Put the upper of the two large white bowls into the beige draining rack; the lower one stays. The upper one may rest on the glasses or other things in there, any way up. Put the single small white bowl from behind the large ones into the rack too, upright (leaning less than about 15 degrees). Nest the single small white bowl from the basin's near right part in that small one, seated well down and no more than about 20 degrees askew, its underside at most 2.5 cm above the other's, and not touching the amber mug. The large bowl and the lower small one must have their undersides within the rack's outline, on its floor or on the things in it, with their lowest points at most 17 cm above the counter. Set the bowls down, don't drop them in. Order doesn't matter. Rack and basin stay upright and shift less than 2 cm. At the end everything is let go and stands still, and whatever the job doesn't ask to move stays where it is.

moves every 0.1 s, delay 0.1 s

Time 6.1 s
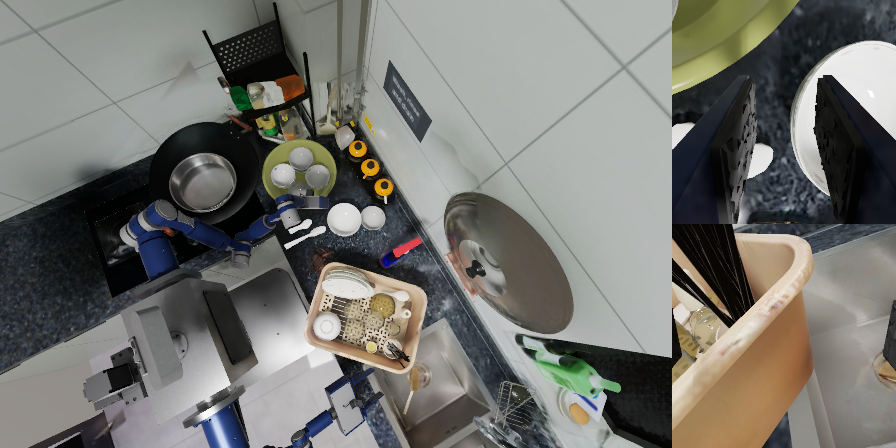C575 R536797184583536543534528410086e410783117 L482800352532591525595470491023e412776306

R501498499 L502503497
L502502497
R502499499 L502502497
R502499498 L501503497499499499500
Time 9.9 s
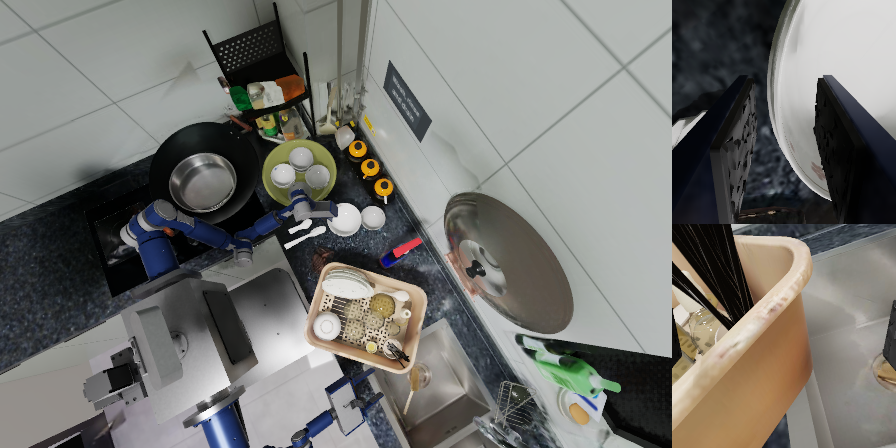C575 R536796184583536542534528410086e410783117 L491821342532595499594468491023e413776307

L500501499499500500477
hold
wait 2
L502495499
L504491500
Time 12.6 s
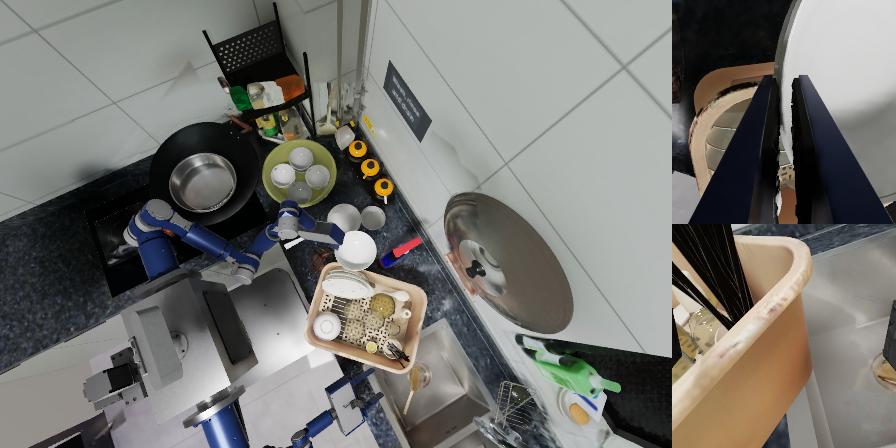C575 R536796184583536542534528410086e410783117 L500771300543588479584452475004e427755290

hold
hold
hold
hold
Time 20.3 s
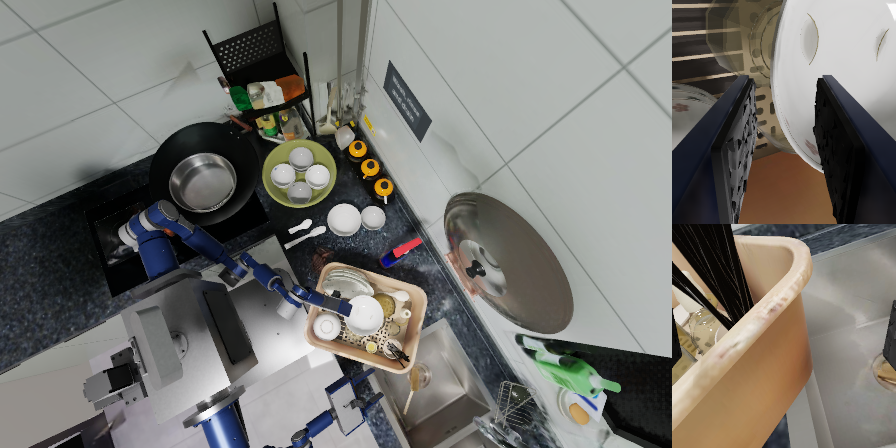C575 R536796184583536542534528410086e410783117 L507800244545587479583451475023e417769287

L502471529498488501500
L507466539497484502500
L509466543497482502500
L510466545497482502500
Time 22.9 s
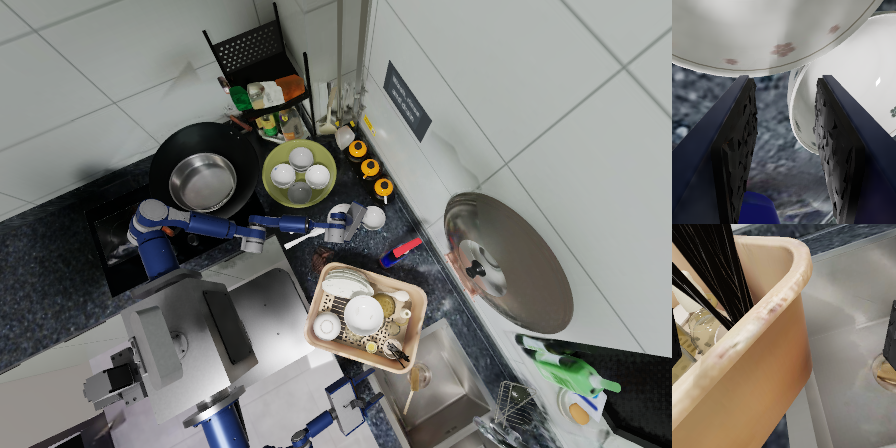C575 R536796184583536542534528410086e410783117 L526815333531594514548472583023e431753316

hold
L505503499498501496500
L510507498496502493500
L511509497495503492500
L509507498496502493500
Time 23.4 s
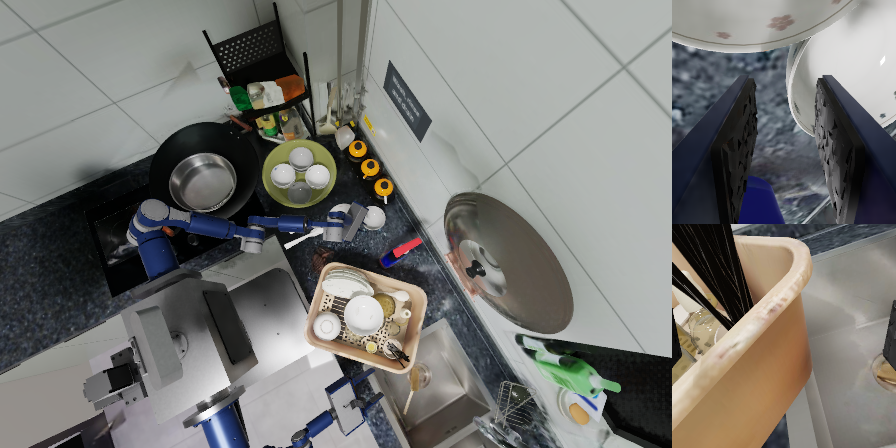C575 R536796184583536542534528410086e410783117 L529816331538592509548472583023e429756316

L507509499498501496500e498504492
L507512500e502497491
L507512498499501499500
L508511500
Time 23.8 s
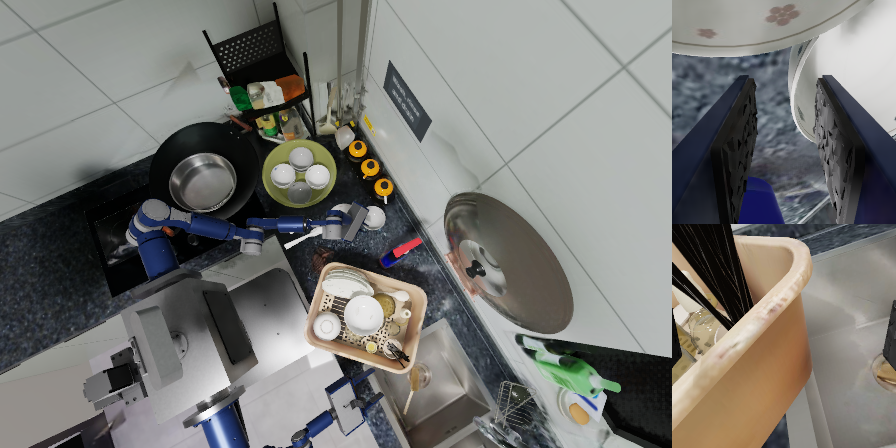C575 R536796184583536542534528410086e410783117 L532821331543590506548472583023e428758315

L508511501499500498500
L508510500
L506507500e504493497
L503504500
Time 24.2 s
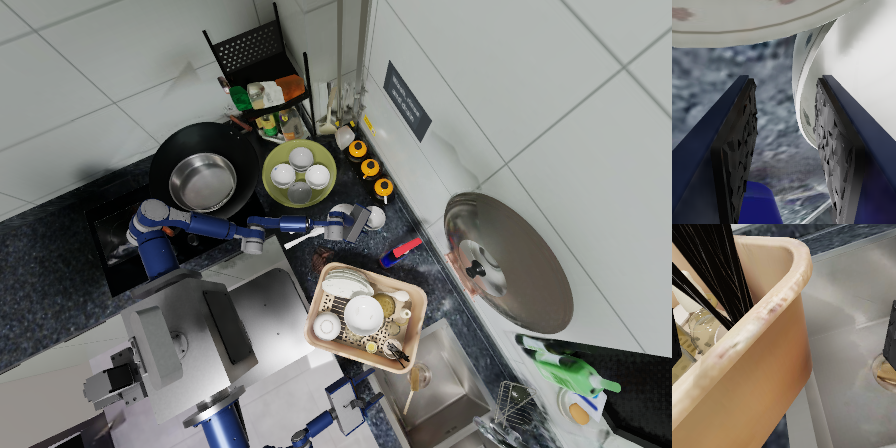C575 R536796184583536542534528410086e410783117 L535826331545589505548472583023e429756316

L503503500
L502502500500501500477
L501500501500501500477
hold
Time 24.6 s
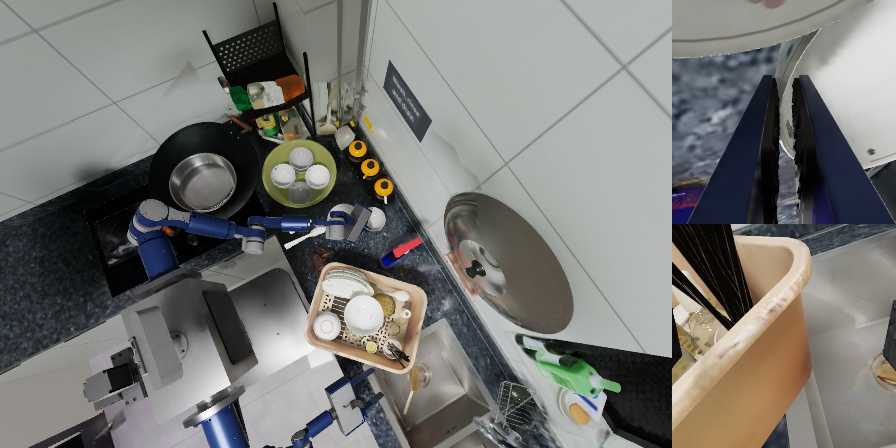C575 R536796184583536542534528410086e410783117 L536827331545589504548472583004e430754316

hold
hold
L500487499
L500475500
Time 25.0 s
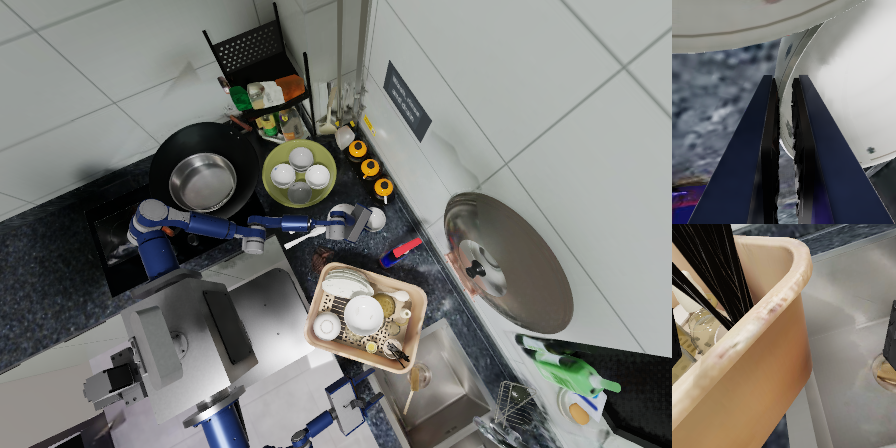C575 R536796184583536542534528410086e410783117 L535826331544590504548472583004e430753316

L500471501
L500470500e502496492
L501482500e502497492
L501494499
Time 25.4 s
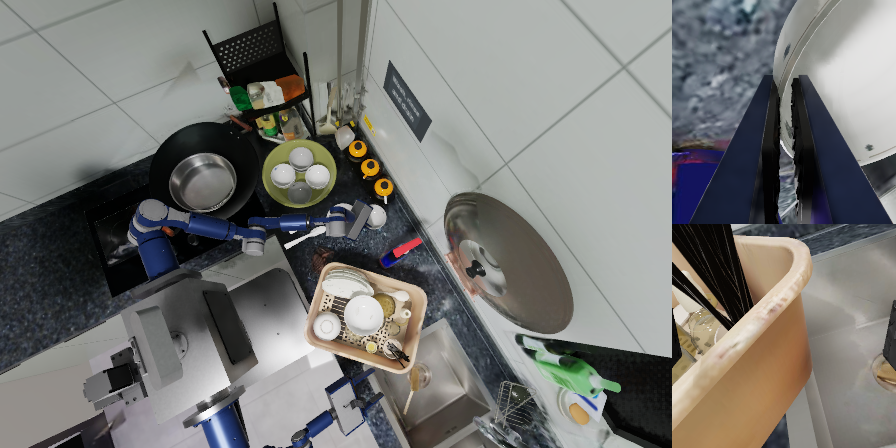C575 R536796184583536542534528410086e410783117 L536815331545589504548472583004e431753314

hold
hold
hold
L489486486500507499497
L477472472500514499497
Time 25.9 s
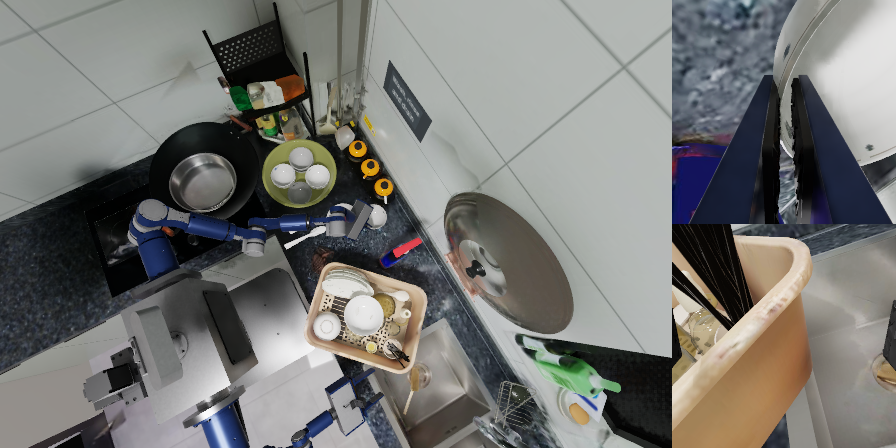C575 R536796184583536542534528410086e410783117 L535813330545589503550472582004e430753312

L471469466500516500497
L471469467500516500497
L472468467500517500497
L473467467500517499497
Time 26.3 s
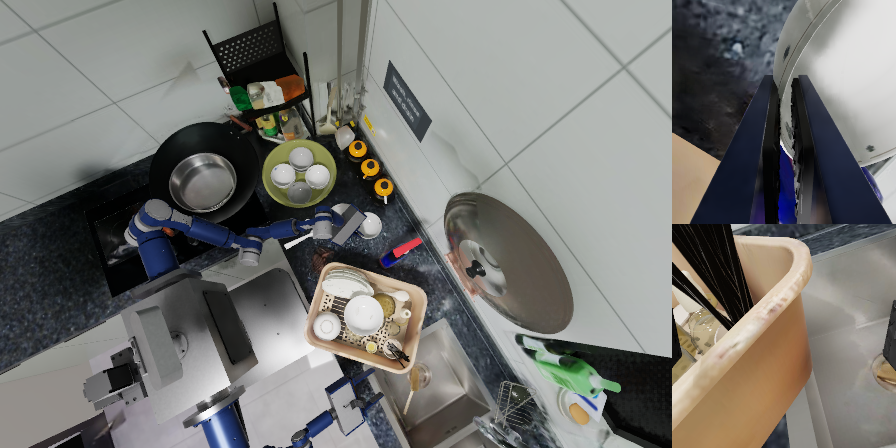C575 R536796184583536542534528410086e410783117 L523800318545589493568471568004e426760306

L473467467500517499497
L473467467500517500497
L473466467500517500497
L473465467501517499497
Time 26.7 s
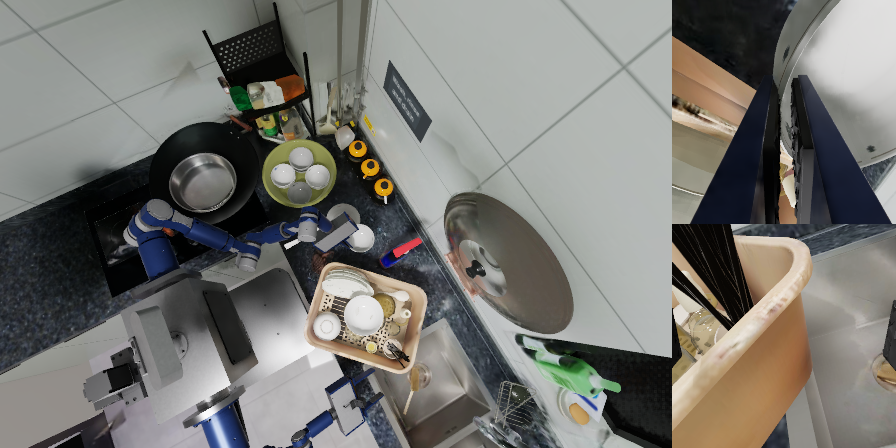C575 R536796184583536542534528410086e410783117 L511786304542589482583471548004e426761301

L474464468501518499497
L475464468500518499497
L486479482500510500497
L497494495
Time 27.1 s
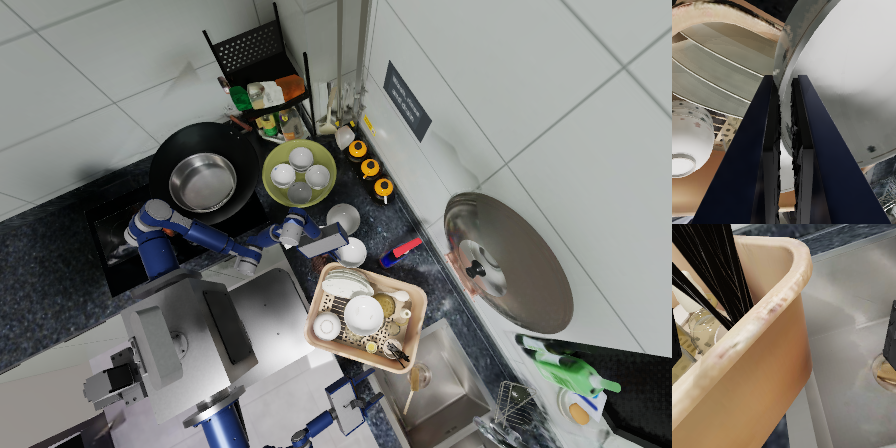C575 R536796184583536542534528410086e410783117 L501772291537589473592470527004e428757298

hold
hold
hold
L500499491500503499497e500501499
L500498468501512498497e500500498
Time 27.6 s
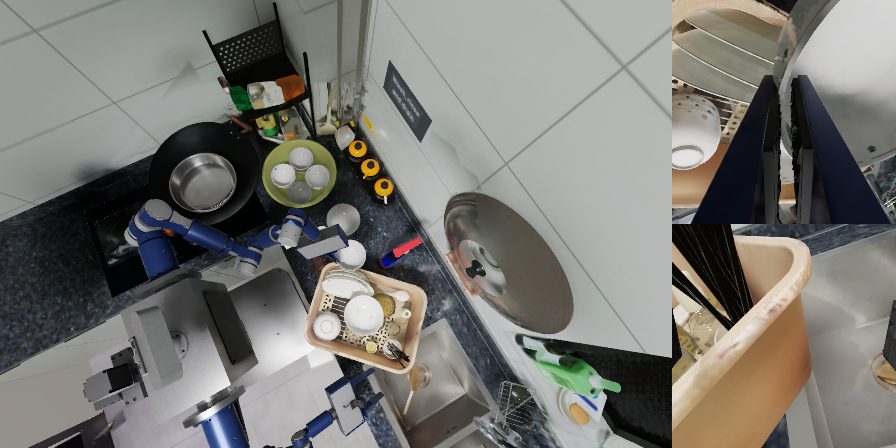C575 R536796184583536542534528410086e410783117 L501771289537589473592470524003e429756297

L496498441501523497497e500500496
L487500419501530497497e500500494
L475504409501534498497e500500493
L463508411501534500497e500499493
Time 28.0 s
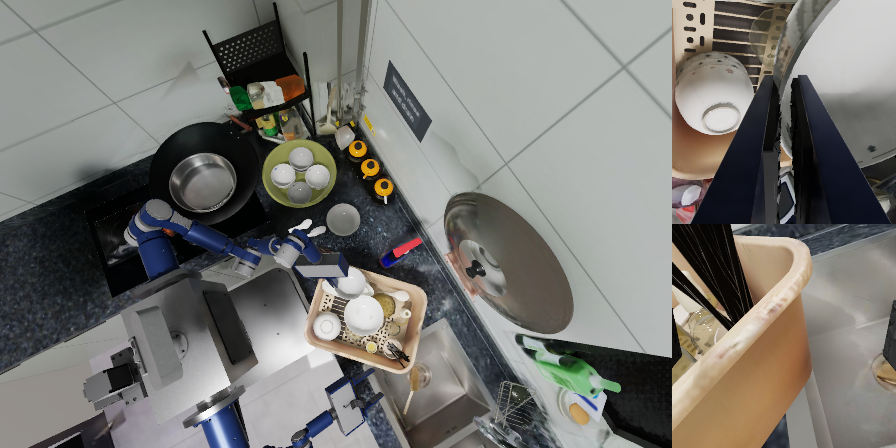C575 R536796184583536542534528410086e410783117 L497770263529588463594466491003e429755296

L457512423501531501497e500499493
L460512442501524502497e500500494
L473508467501514502497e500499496
L489503488500506501497e500500498
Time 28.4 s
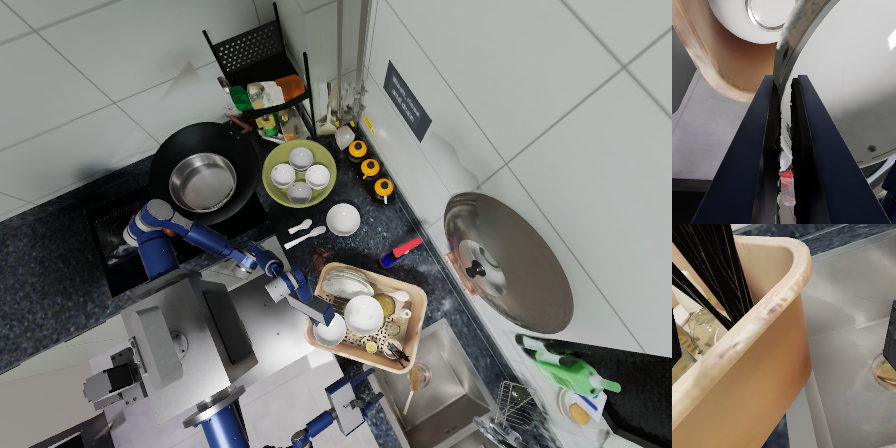C575 R536796184583536542534528410086e410783117 L481775234510589456583468455003e429755293

L498501498
hold
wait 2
L501520503e493513504
L500559508e479536512
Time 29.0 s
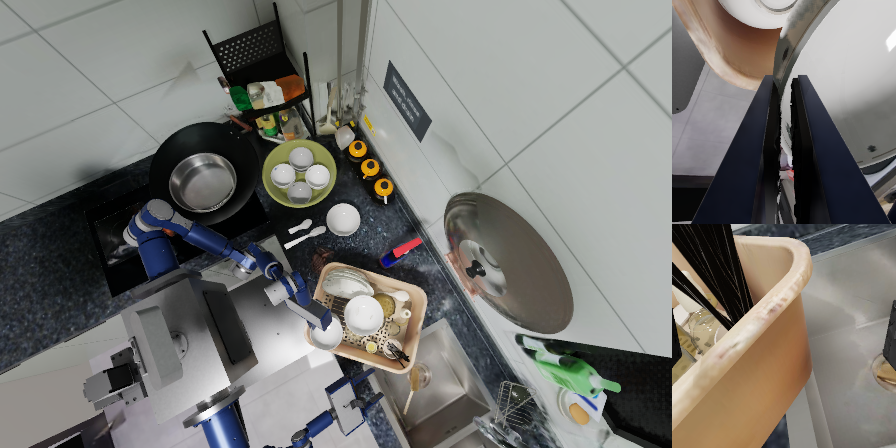C575 R536796184583536542534528410086e410783117 L480777232509589455582468452003e428757293

L496568509e474541514
L495537505e485522507
L499508501
hold
